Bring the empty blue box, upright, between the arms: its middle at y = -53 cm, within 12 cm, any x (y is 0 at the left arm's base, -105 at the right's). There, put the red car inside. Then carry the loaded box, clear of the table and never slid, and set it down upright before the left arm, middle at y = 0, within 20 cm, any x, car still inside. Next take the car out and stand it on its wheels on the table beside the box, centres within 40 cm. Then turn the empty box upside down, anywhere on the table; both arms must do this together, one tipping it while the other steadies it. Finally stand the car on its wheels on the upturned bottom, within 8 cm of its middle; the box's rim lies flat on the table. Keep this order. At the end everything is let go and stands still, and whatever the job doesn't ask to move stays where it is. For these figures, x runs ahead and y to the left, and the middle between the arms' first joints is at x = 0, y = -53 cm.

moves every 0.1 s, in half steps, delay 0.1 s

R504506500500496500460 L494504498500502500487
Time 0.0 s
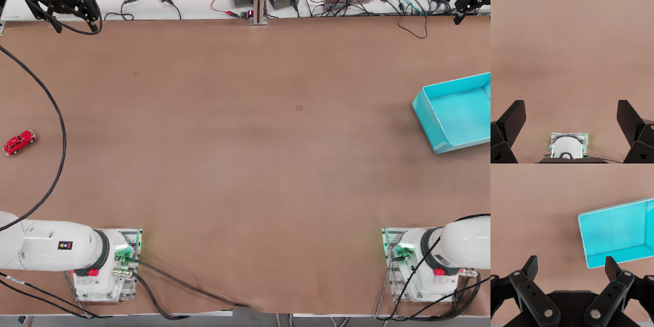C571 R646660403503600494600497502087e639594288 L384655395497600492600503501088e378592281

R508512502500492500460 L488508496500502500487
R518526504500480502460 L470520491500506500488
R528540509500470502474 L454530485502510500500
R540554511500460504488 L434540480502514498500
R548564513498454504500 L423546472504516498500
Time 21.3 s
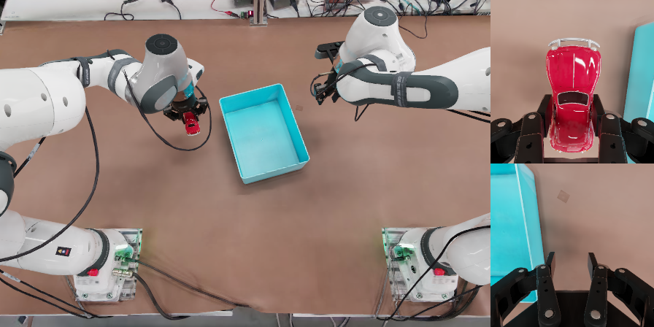C571 R561715379492600500597508524045e624596289 L447721366500600499596501526040e389593281

R517484464494496504500
R515484464494496504500
R515484470496496504500
R511484478
R504490488
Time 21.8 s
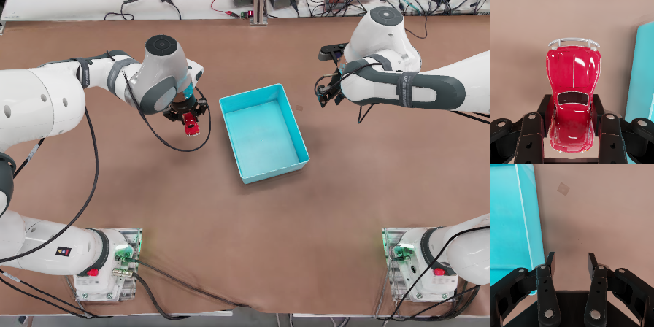C571 R563714376490599498596510525045e626595286 L447721365499600499596501526040e389593281

R498496494
R494502500
R494506504
R496506506
R498504508
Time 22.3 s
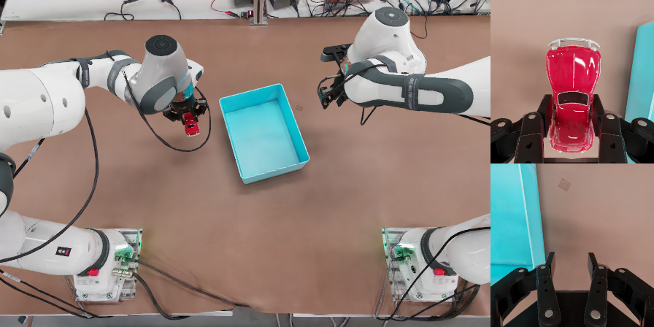C571 R563712374490599497596511526045e627594284 L447721365499600499596501526040e389593281

R496504508
R496504508
R496504506
R496504506
R496504506
R494504506 L510500502
R494502506 L518502500
R496502506 L538504501
R496500504 L556506501
L580508504
L600512508
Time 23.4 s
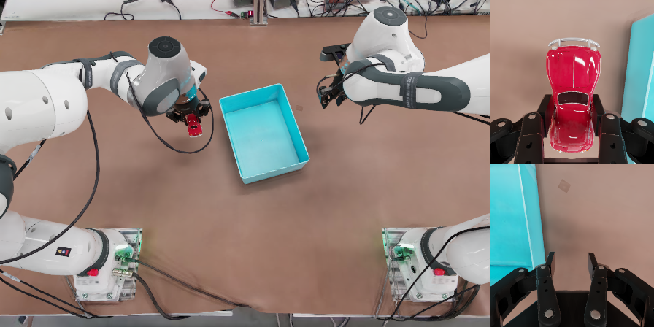C571 R563713375490599497596511526045e626594285 L451721364500600500597500526040e390593281

L612516513
L616520515
L614522515
L610522515494496502490
L608522515494496502490
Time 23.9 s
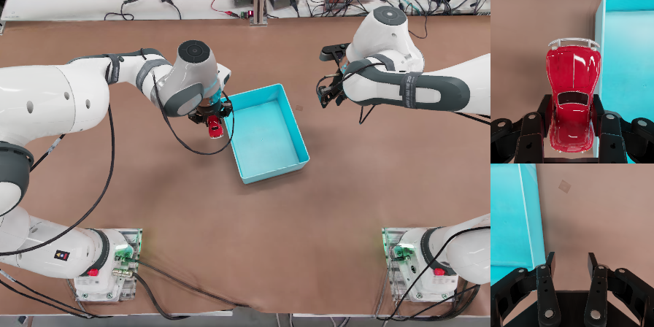C571 R563713375490599497596511526045e626594285 L469721363501600502597499525040e394596288

L608522515496496502490
L608520515496496504490
L608520513496496504490
L608522515494496504490
L606524515496496504490
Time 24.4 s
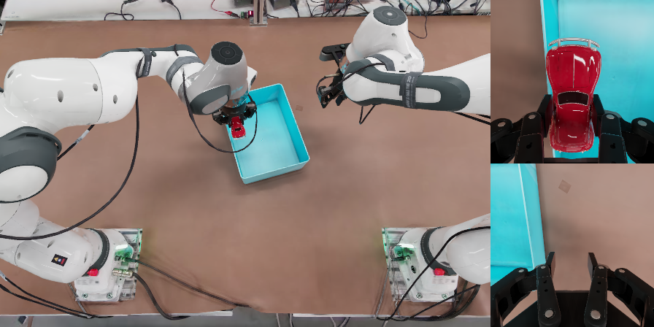C571 R563713375490599497596511526045e626594285 L487722363502600502597498526040e401602296

L598532518496496504490
L592538518496494504490
L572556520496494506490
L556572521496496506490
L536592521498496506490
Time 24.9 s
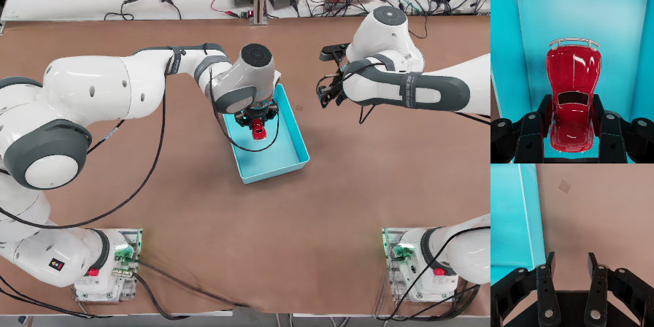C571 R563713375490599497596511526045e626594285 L504725362503600501596497526040e409610303

L520606518498496506490
L514612518500496504490
L510614518
L510606518
L510600516
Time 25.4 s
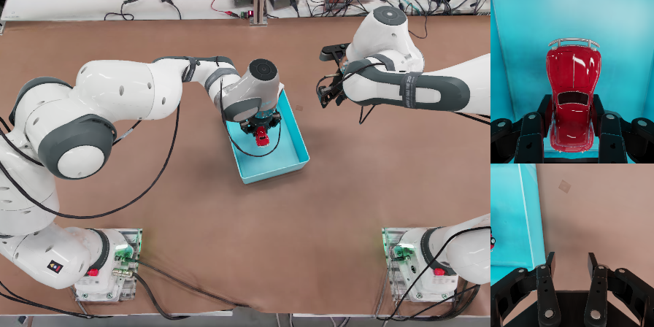C571 R563713375490599497596511526045e626594285 L506741363501600499596499527040e414617309

L510586514
L510574514
L510558514
L508546516
L508534516
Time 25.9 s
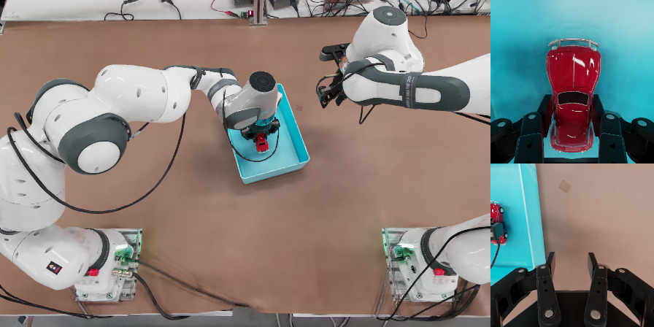C571 R563713375490599497596511526045e626594285 L506753363502600499596499527040e417623313

L506528516
L506524514
L506524514
L506524514502496504524
L506524514502496504524
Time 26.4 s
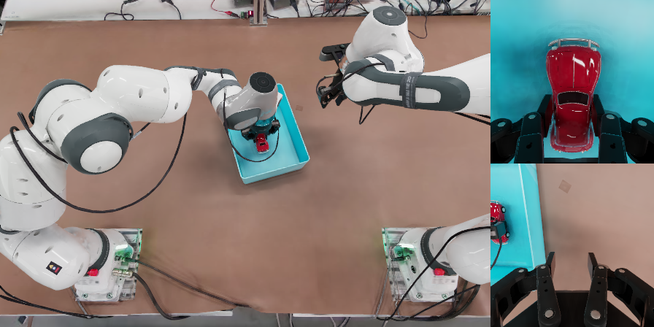C571 R563713375490599497596511526045e626594285 L506754363502600499596499527040e418624313

L506522510502498504524
L504518506500498504517
L500498502
L496478500498500500500
L492440500
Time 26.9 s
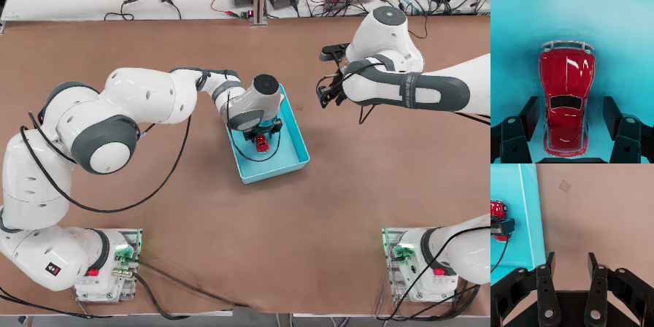C571 R563713375490599497596511526045e626594285 L508757365500600500596499528064e420627314

L486410496500500496500
L464390485500500496481
L443380473498502494481
L409390456496502494482
L381404445496504494500
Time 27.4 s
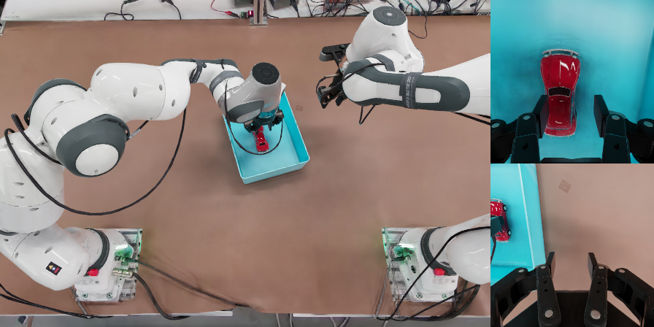C571 R563713375490599497596511526045e626594285 L509745368503600503596496529047e417622311

L365414439496504494500
L361420437498504492500
L363426437500504492500
L367428439500504492500
L387442445502502494500
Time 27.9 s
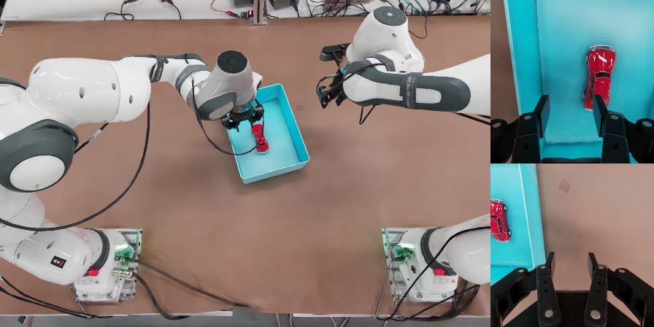C571 R563713374490599497596511525045e626594285 L491728363507600502595492529045e403604299

L407456454
L435474462
L457490469
L471498475
L476502479
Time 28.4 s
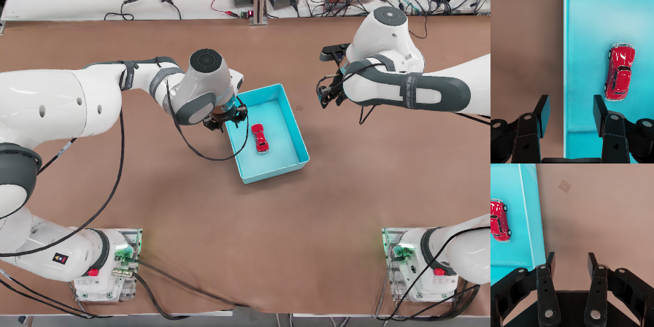C571 R563713374490599497596511525045e626594285 L480721359508600504595491529045e396597288

L478502481
L478502481
L478500483
L480498488
L486496492
